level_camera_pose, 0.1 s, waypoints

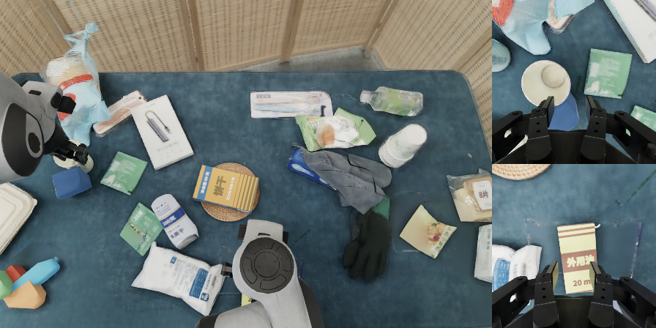R 33 773 27, -1 100 -1, 99 1 -16, 40. L -383 731 285, 1 100 3, 98 -1 -22, 40. Camera 858, 2 94 35, 100 -2 0
R508693257499600499599501484040 L404683321501600503598499478040

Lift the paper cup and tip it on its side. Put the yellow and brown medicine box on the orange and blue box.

R511692256499600500600501492040 L397685320500600500599500485040
